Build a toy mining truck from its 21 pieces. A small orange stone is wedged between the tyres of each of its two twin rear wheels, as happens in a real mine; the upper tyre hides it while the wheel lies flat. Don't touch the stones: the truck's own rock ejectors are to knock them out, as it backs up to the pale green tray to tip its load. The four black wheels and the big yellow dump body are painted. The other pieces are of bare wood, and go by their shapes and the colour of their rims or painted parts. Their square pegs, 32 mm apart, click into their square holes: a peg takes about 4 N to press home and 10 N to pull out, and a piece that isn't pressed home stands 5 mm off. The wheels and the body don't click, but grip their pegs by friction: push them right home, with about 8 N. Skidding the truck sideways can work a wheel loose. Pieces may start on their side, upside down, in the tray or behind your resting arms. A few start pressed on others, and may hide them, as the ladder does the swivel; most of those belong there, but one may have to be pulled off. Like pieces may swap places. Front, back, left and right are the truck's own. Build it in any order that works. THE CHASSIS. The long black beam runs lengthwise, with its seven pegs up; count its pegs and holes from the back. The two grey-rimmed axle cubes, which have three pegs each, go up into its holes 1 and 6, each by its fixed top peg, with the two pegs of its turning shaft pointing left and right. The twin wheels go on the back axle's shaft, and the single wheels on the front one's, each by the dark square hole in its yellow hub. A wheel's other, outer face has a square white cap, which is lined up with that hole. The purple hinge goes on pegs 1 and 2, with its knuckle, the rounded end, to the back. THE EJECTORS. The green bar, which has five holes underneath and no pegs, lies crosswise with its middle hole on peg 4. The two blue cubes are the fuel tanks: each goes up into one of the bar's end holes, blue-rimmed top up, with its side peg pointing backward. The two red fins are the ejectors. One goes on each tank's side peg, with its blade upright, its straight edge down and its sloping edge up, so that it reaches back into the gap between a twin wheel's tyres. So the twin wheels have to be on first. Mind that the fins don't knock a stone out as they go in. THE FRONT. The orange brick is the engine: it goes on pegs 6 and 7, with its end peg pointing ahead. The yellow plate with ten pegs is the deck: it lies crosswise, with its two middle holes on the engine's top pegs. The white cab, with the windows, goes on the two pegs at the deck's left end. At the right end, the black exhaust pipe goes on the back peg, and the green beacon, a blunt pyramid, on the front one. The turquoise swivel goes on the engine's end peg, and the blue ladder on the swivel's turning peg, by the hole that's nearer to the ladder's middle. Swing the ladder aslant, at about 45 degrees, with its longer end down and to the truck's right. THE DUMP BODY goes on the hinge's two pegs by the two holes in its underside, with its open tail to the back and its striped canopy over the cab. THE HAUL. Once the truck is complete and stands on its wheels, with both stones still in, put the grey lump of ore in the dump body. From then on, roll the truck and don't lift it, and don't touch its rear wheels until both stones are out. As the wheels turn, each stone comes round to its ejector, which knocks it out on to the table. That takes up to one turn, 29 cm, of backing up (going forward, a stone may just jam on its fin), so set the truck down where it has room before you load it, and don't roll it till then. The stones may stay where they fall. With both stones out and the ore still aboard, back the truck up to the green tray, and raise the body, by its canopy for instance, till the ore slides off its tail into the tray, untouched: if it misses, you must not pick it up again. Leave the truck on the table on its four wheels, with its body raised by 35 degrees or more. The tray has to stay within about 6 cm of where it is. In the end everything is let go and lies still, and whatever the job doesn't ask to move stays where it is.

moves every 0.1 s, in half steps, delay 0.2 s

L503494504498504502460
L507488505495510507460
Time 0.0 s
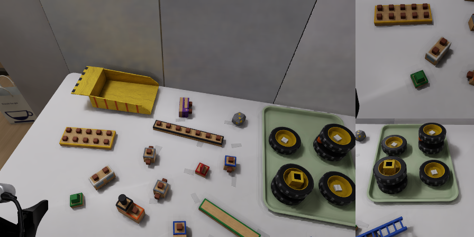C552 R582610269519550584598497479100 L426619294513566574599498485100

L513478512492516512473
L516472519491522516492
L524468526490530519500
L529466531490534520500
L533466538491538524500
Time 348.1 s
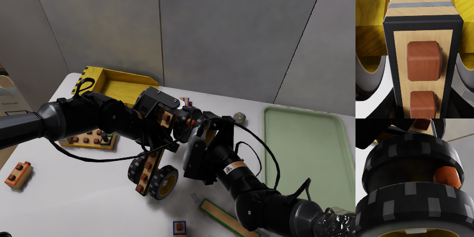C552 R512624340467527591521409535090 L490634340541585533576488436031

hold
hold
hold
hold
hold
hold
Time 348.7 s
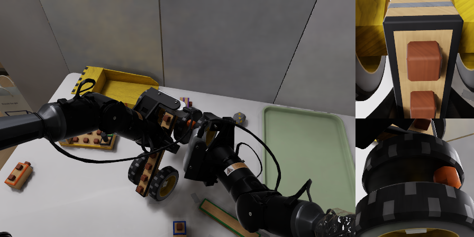C552 R512625340467528590521409535090 L490635340541585533576488436031

R500500502 L498500502
R500502502 L498502502
R500502502500500500514
R500502502500500500511
R498502502500500500509
R500504500 L499500504
R500504502 L497500505
R500506502 L499500504
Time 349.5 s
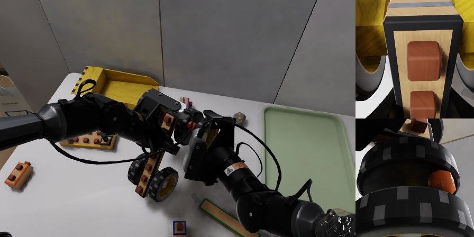C552 R512624340467527590521408535099 L490635339541585532575489435031

R500506502 L499500504
R500504502 L499500504
R500504502 L497500505
R500504502 L497500505
R500506502 L499500504
R500506502 L499500504
R500504502 L499500504
R500504502 L499500504
R500504502 L499500504
R500504502 L499500504
R500504502 L499500504
R500504502
R500504502
R505500485
R510496469
R521492443 L492498493500504502490
R529492424 L487496484503508505490
R526496437 L487494484503508505490
R526494450490500512500 L475490477504514511490
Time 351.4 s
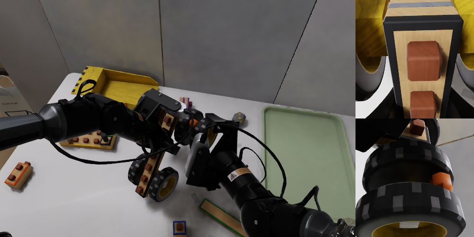C552 R513622335466526590521409534099 L490635339541586532575489435031

R529492453481500525500 L466482473507520515490
R530494457473500534500 L457482468509528523490
R527500462469498535500 L450488466508532527490
R529504465464500534500 L444496467507534531490
R531506465462502533500 L442500467505536534490
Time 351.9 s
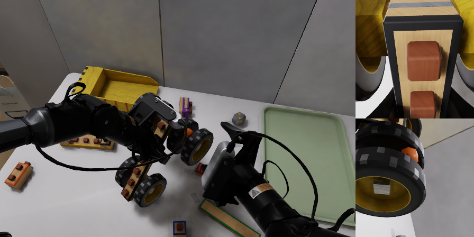C552 R518616326463527589536416540099 L485634335536589529568497427031

R539510461460506531500 L441506472502534536490
R542514458459508529500 L439510474500534537490
R548518455459512527500 L440512478498532537490
R554522454458514525500 L441512482496532538490
R557526451458518523500 L442514486494530538490
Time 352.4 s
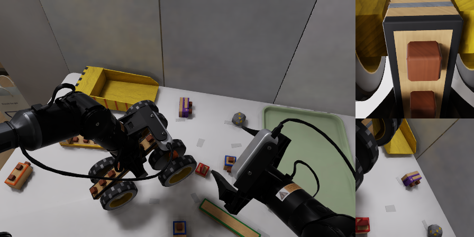C552 R525613321459535584556437554099 L476635330523594524550509414031

R561530450458522523500 L443516490492530539490
R565532450458526523500 L445520491488530541490
R567534449459530521500 L443524492484528542490
R569536449461532516500 L443524494480528543490
R573538448462536512500 L443522494478526543490
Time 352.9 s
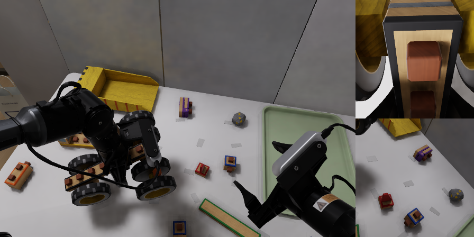C552 R538613312463548579575466556099 L466638328504599516526514405031

R575540447466538511500 L446518497480524541490
R577540449468540511500 L449516499480522541490
R577540449469540509500 L455522501481520537490
R569538451473538508500 L462528502480516533490
R549534463478526505500 L467522499485512526490
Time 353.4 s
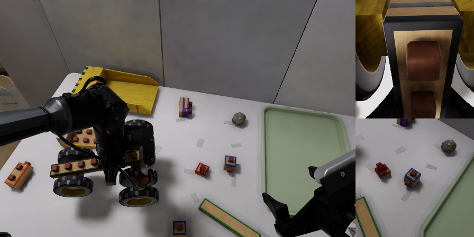C552 R552616304476560576591486539099 L460642329484598507507509401031

R544532466482524504500 L471526496490506520490
R539528469484520501500 L474526491491504516490
R535530470484520503500 L476528491493502514490
R533530473486518501500 L475526489492502512490
R528526476488516501500 L472522485493502514490
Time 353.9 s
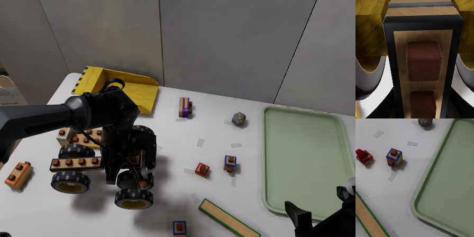C552 R562618298487566574597494522099 L459648332477597504500504400031

R524526477487514499500 L472516485493500514490
R522524479487512499500 L472514485493500514490
R517522482489508498500 L472510485492500512490
R515522483491506498500 L472506483494500511490
R515520485492508500500 L472504483492500512490
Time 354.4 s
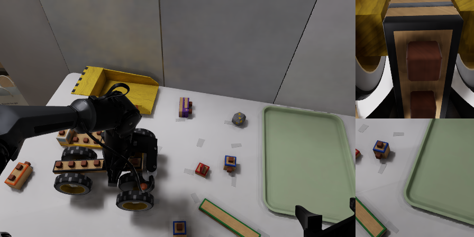C552 R567619295493569572599498512099 L459651332476597504500504400031

R517520482492508500500 L472502483493500514490
R513522485491506498500 L472500483493500514490
R508522488491502498500 L472500483493500514490
R504522489491500498500 L472500483492500512490
R504522489493500497500 L472500483492500512490
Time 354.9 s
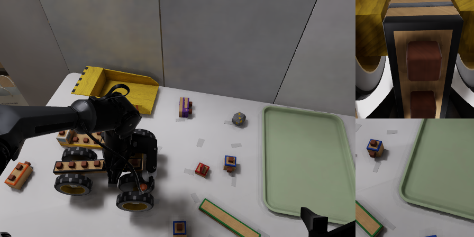C552 R569619294496569572600498507099 L459652332477597504500504400031

R502520489493500497500 L472500483493500514490
R502520489491500498500 L472500483493500514490
R502520491493500497500 L474500483492500512490
R502520491493498497500 L472500483492500512490
R502520491493498497500 L472500483493500514490
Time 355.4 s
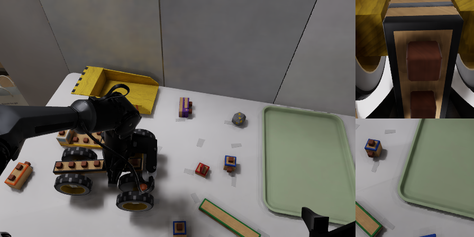C552 R569619293497570572600499506099 L459652332477597504500504400031

R500518492493498497500 L474500483493500514490
R500518492494500499500 L474500483492500512490
R500518492494500499500 L472500483492500512490
R500518492494500499500 L472500483493500514490
R500518492493500497500 L474500483493500514490
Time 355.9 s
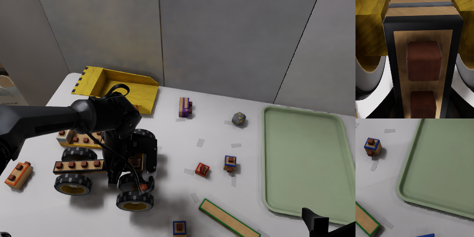C552 R570619293497570572600498506099 L459652332477597504500504400031

R500518492493500497500 L472500483492500512490
R502520491493500497500 L472500483492500512490
R502520491493498497500 L472500483493500514490
R502520491493498497500 L472500483493500514490
R500520492493498497500 L460500476490502519490
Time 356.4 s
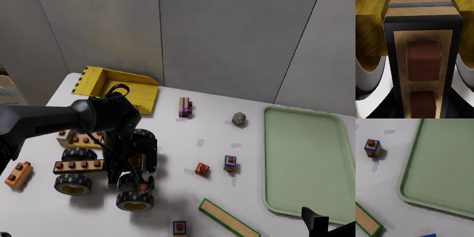C552 R569619293497570572600498506099 L459652332477597504500504400031

R500520490494498499500 L449500470488502523490
R500518492494500499500 L444500467485500528490
R500518492494500499500 L448498468487500525490
R500518492494500499500 L458496474488500521490
R500518492493498497500 L463498477489500517490
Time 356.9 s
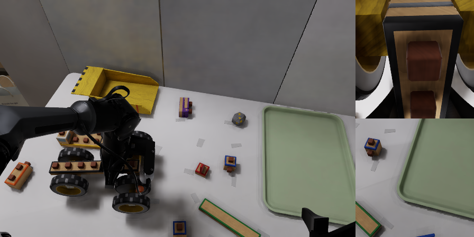C552 R569619293497570572600498506099 L457652331473596503499502400031

R500520492493498497500 L469498480491500514490
R500518492493498497500 L472498481493500514490
R500518492493498497500 L476498483492500512490
R500518492493498497500 L476498485494500511490
R500518492493498497500 L479498486494500509490
R500518492493498497500 L481500488494500509490
R500518492493498497500 L483500487493500508490
R501514494 L485498487495500507490
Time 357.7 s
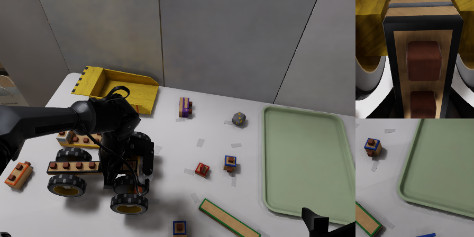C552 R570620293497570571600498506099 L456652331472596502499502400031

R499508496 L485498489495500507490
R500506498 L487498488495498507490
R500504498 L487498488495498507490
R500504498 L488498490495498505490
R500504498 L485498489493498508490
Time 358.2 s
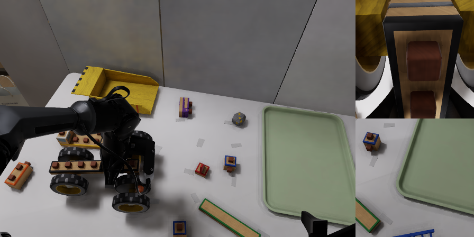C552 R570621292497571570600497507099 L457652331473596504499504400031

R500504498 L483498487493498508490
R498504498 L483498485494500509490
R498504498 L481498486494500509490
R500504498 L481498486494500509490
R502504500 L481498486494500509490
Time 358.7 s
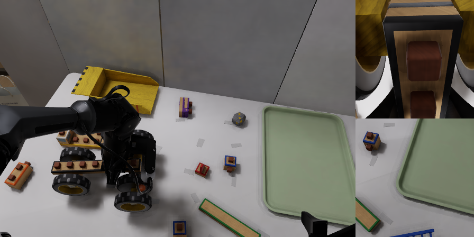C552 R570621292497571570600497507099 L458652332475597504500504400031

R502504500 L479498486492500510490
R500504500 L479498486492500510490
R500504500 L481498486494500509490
R500504500 L480498484494500509490
R500504500 L480498484492500510490
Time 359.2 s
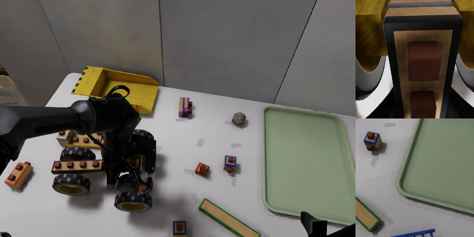C552 R569621292497571570600497507099 L458652332475597504499504400031

R500504500 L478498484492500510490
R500504500 L478498484492500510490
R500504500 L478498484494500509490
R500504500 L478498484494500509490
R500504500 L480498484492500510490
R502504500 L480498484492500510490
R502504500 L478498484492500510490
R500504500 L466496474489498517490
R500504500 L457494468486498521490
L451494463485498524490
R500504498 L454494467484500522490
R500504500 L461496471488500519490
L466496476489500517490
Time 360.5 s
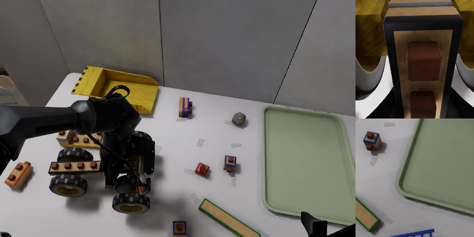C552 R569621292497571570600497508099 L457652331473596502500502400031

L469498480491500514490
R500504498 L472498481493500514490
L474498483492500512490
L476498485494500511490
L479498488494500509490
L481500488494502509490
L481500490496502509490
L483500489495500507490
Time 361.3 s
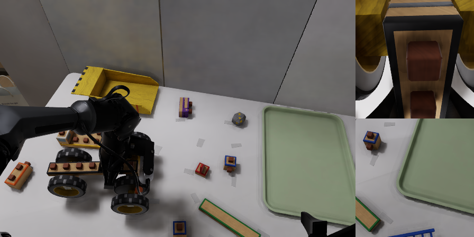C552 R570621292497572570600497507099 L457652330472596501500502400031

L484500491495500507490
L483500489495500507490
L485500489495500507490
L485500489495500507490
L483498487493500508490
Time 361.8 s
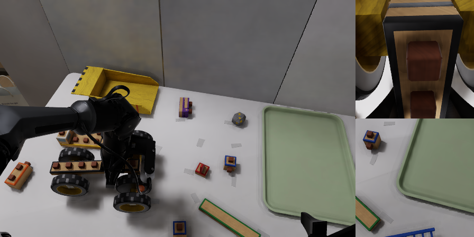C552 R570622292497572570600497507099 L458652331474597503500503400031

L481498486494500509490
L481498486494500509490
L481498486494500509490
L481498486492500510490
L480498484492500510490
L480498484492500510490
L478498484492500510490
L478498484494500509490
L478498484494500511490
L478498484492500510490
L478498484492500510490
L478498484492500510490
L478498484492500510490
L478498484492500510490
L478498484492500512490
L478498484494500511490
L466496476489498517490
L457496468486498521490
L449494464485498524490
L454494467486498521490
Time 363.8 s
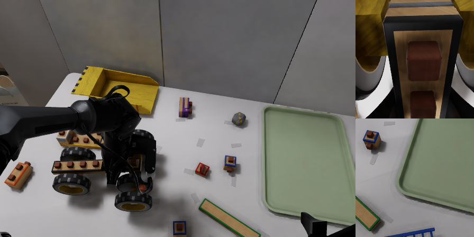C552 R570622292497572570600497507099 L458652332475597504500504400031

L460496474488500519490
L464496477489500517490
L469496480491500514490
L472496483493500514490
L474496485492500512490
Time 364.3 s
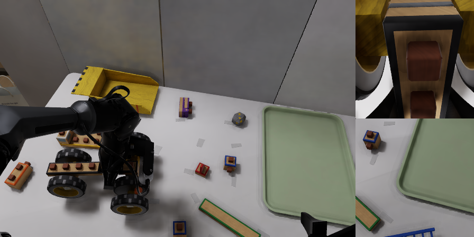C552 R570622292497572570600497507099 L456652330472596501500501400031

L477498487494500511490
L479498488494502509490
L481498490496502509490
L483498489496502509490
L483498489495500507490
L484498491495500507490
L484498491495500507490
L486498491495500507490
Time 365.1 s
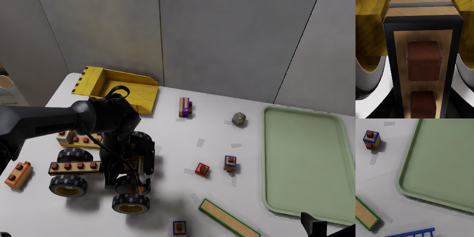C552 R570622292497572570600497507099 L457652331473596502500502400031

L486498491495500507490
L485498489495500507490
L483498489493500508490
L483498487494500509490
L481498486494500509490
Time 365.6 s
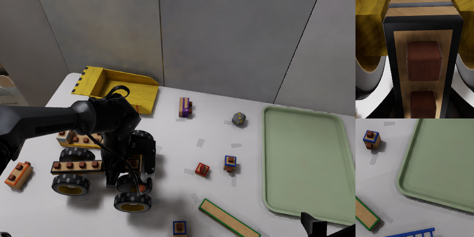C552 R570622292497572570600497507099 L458652332475597504499504400031

L481498486494500509490
L481498486494500509490
L481498486494500509490
L480498484492500510490
L479498486492500510490
L479498486492500510490
L480498484494500509490
L478498484494500509490
L478498484492500510490
L478498484492500510490
L480498484492500510490
L478498484492500512490
L478498484494500511490
L485506489495500507490
L488514492495500505490
L488514492495500505490
L480514484492500510490
L471514478491500514490
L468514474489500517490
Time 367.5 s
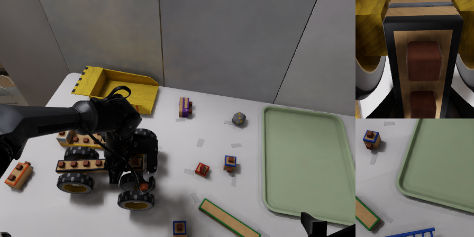C552 R570622292497572570600497507099 L460653333478597506499506400031

L468516476489498515490
L471516480491498514490
L472516481492498512490
L474514481492500512490
L474512481492500512490
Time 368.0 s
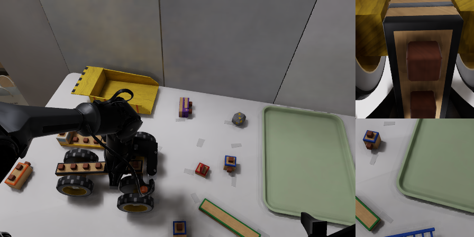C552 R570622292497572570600497507099 L459656332476597504499504400031

L475512481492498512490
L475510481492498512490
L475510481492498510490
L477510480492498510490
L477510480492498510490
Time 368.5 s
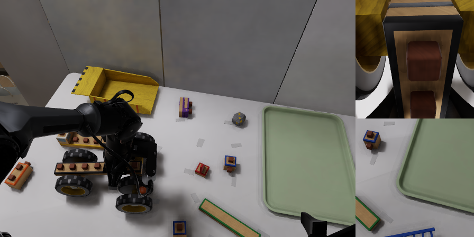C552 R570622292497572570600497507099 L458656332475597504499504400031

L477510480492498510490
L477510480492498510490
L477510480492498510490
L477510480492498510490
L480508482494498509490
L485506485495498507490
L489506488495498505490
L491504488495498505490
L491504488495498505490
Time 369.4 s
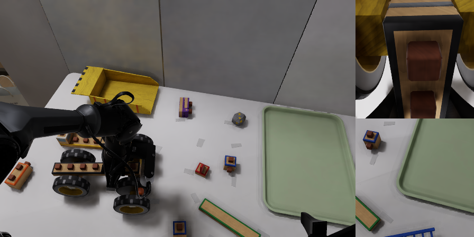C552 R570622292497572570600497507099 L457656332473596504498504400031

L491504488495498505490
L491504488495496505490
L491504488495496505490
L492504489496496503490
L492504489496498503490
L492504489495498503490
L492504489496498503490
L492504489
L494504489
L494504489
L494504489
L494504489
L494504489
L494502491
L494502491
L496502493
L496502493
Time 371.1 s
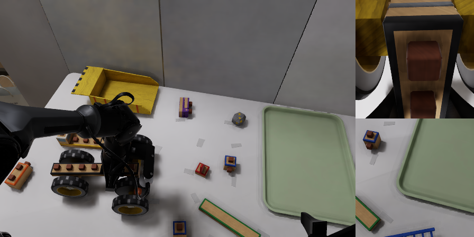C552 R570622292497572570600497507099 L456657332472596504498503400031

L496502493
L496502493
L496502493
L496502493
L496502493
L497500495
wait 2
L500500498
L500500500
L500500500500500500514
L500500500500500500510
L500502500500500500507
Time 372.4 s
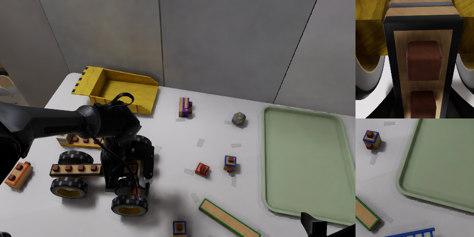C552 R570622292497572570600497507099 L456657331471596503499503400032

L504498507
L504498507
L504498507
L504498507
L504498507
L504498507
L504498507
L503498505
L503498505
L503498505
L503500505
L503498505
L503498505
L503500505
L503498505
L503498505
L507484503
L510470500500502500500
L522444506502498500500
L531422512505496497500
L544430534514486491500
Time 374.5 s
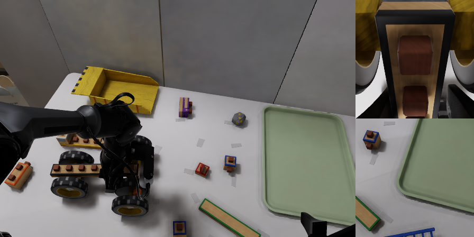C552 R570622292497572570600497507099 L456656330470595501501502400041

L552446554523478485500
L543468548522480487500
L544476554521476485500
L548482563523474485500
L540486553520478488500
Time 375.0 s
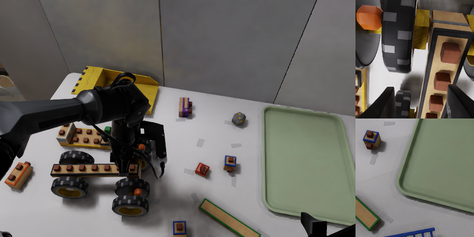C552 R570622292497572570600497507099 L463645336475597507510510401041

L543484558523476485529
L549482569525472484529
L558480580528466480515
L560480583530464477500
L558482580528462478500
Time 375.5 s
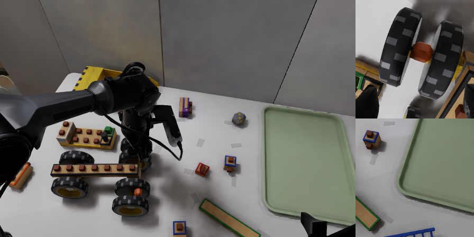C552 R570622292497572570600497507099 L472643346481597515531521407068

L556482580528462478500
L555484578528462476500
L555484576528462476500
L555486576525462474500
L555488574523462475500
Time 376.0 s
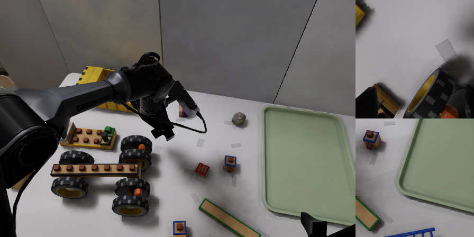C552 R570622292497572570600497507099 L482642359488596526558529424068

L554490572523464473500
L552492571523462473500
L551496569522462471500
L549498567520462471500
L548502563520462471500
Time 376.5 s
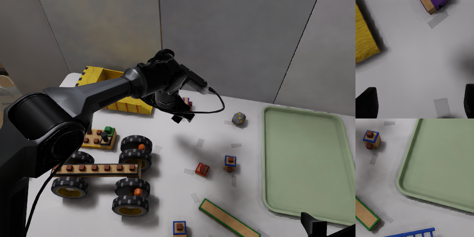C552 R570622292497572570600497507099 L491643371493593536581526447068

L548504561519462472500
L545506558519464472500
L542506554517466472500
L537508549515470474500
L532506544513474477500
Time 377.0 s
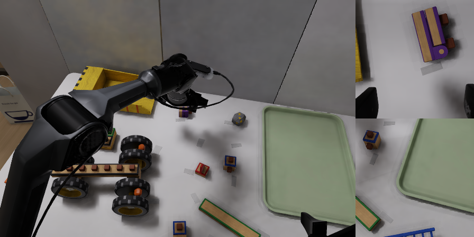C552 R570622292497572570600497507099 L499648381497590543595515474068

L525500532511484483500
L518500527510490488500
L516498525510494490500
L516498527511494492500
L514498528509494492500
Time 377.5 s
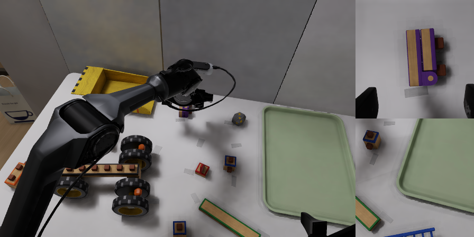C552 R570622292497572570600497507099 L503653386499589545599506490068

L511494522509496494500
L508494521507498494500
L507494523507500494500
L507496525507500494500
L508492521507500494500
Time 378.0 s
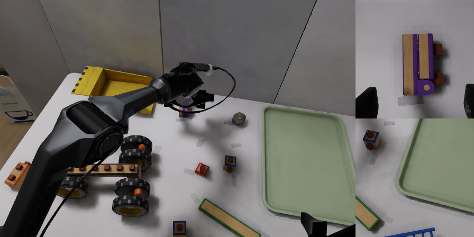C552 R570622292497572570600497507099 L505656387499589546600504494068

L508488517507500494500
L506484517507500494500
L506484517507500494500
L506484517507500496500
L506482517507500496500
L505484515507500496500
L505484513507500496500
